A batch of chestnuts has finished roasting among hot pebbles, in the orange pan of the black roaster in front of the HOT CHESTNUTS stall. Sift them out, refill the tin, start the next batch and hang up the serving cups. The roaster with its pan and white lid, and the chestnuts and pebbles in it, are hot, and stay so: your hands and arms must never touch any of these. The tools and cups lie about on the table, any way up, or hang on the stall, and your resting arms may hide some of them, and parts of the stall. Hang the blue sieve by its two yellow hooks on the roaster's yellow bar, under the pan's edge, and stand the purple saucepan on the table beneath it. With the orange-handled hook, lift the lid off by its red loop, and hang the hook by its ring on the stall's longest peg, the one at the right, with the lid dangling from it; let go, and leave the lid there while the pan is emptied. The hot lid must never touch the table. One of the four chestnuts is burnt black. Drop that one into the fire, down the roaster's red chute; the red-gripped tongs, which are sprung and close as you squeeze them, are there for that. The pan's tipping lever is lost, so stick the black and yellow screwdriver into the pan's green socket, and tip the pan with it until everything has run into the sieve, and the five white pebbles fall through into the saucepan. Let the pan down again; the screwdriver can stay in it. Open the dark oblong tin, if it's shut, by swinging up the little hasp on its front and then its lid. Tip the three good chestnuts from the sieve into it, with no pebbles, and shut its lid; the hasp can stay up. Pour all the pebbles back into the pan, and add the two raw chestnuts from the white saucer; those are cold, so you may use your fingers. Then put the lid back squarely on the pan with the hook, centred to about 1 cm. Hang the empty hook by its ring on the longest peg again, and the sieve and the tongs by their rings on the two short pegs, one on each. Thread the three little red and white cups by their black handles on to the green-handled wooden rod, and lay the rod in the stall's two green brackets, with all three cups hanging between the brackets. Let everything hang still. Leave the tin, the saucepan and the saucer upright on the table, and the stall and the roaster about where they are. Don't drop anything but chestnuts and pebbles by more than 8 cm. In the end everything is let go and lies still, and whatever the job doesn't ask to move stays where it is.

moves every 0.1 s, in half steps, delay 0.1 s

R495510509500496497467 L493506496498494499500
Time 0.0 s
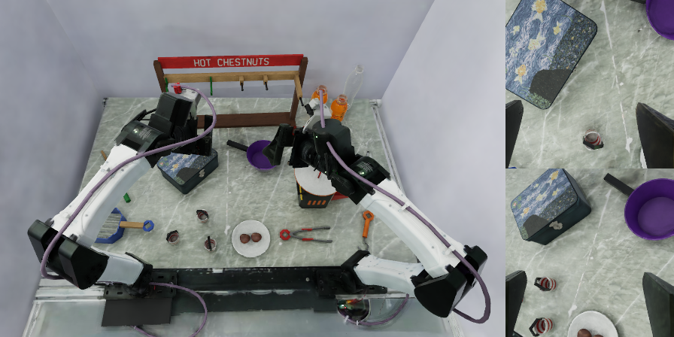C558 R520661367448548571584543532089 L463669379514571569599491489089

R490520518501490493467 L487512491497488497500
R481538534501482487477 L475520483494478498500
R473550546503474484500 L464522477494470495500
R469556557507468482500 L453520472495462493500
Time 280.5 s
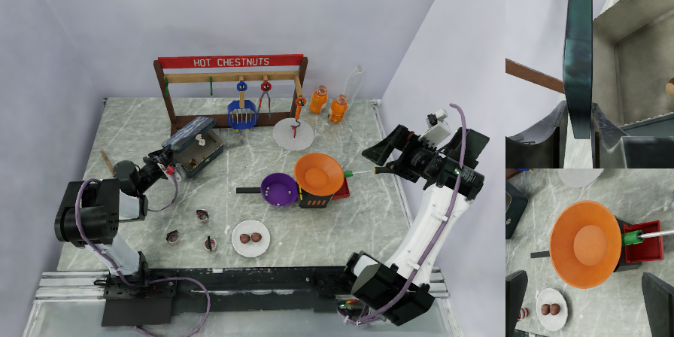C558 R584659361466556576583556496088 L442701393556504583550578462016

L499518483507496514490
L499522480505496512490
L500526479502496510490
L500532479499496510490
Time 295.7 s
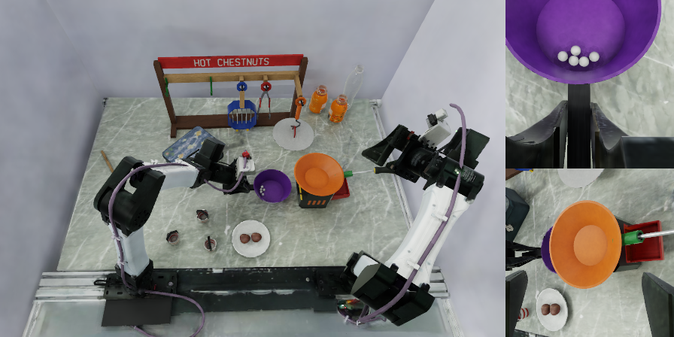C558 R584659361466556576583556496088 L505721372585552507512495401016

L491480479500508494490
L493488478498508496490
L496486480498508496490
L496486480498508496490
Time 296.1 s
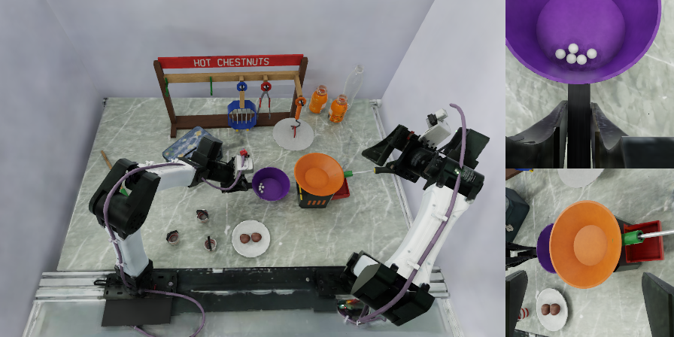C558 R584659361466556576583556496088 L504720372585552508511496401016

L496484483500508494490
L498484490500506494490
L500488494
L501496498
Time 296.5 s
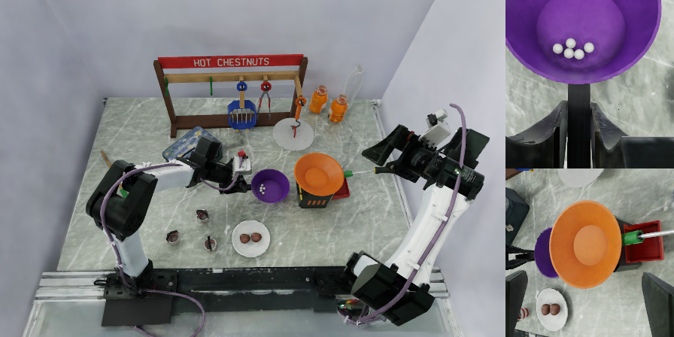C558 R584659361466556576583556496088 L503718370586551505508495400016

hold
hold
hold
hold
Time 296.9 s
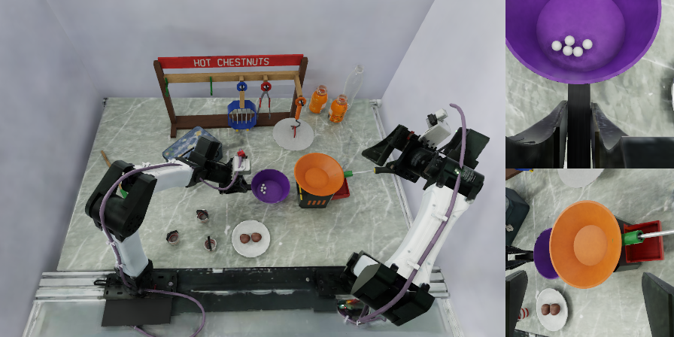C558 R584659361466556576583556496088 L503718369586550504507495400016

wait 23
L489504509498490511490
L477506517496482523490
L477484533502478528490
L479456545508476528490
L479434551512476526490
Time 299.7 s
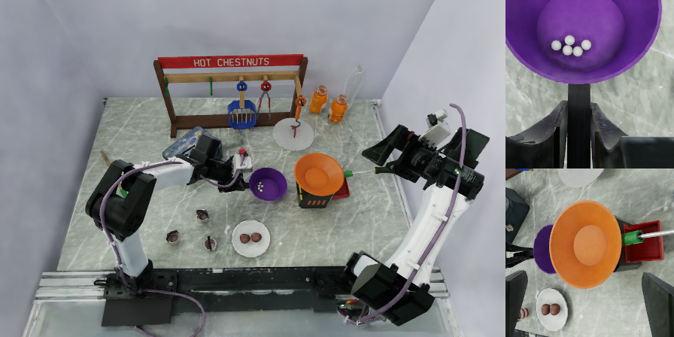C558 R584659361466556576583556496088 L501718373582557509514496401016

L479420548513476525490
L484406549514472523490
L489394552516468522490
L512380556521470518490
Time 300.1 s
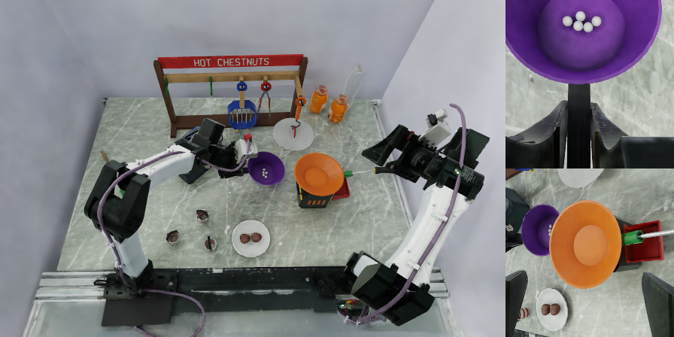C558 R584659361466556576583556496088 L500709382573565521524504403016

L531370556525472517490
L557368531529482515490
L572380509529488515490
L564420484524492521490
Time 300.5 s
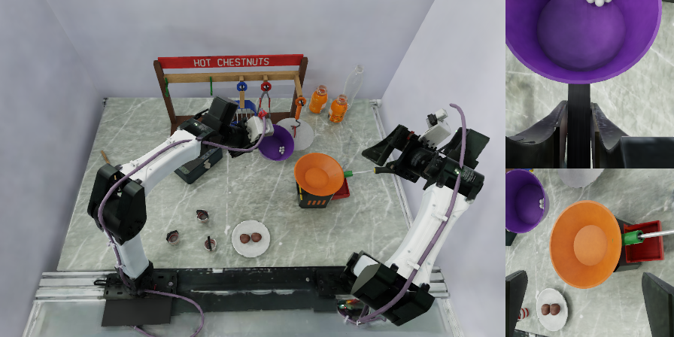C558 R584659361466556576583556496088 L509686390568563538532521408016

L549448471521492524490
L526472473522490530490
L514478481525488532490
L508482488529488533490
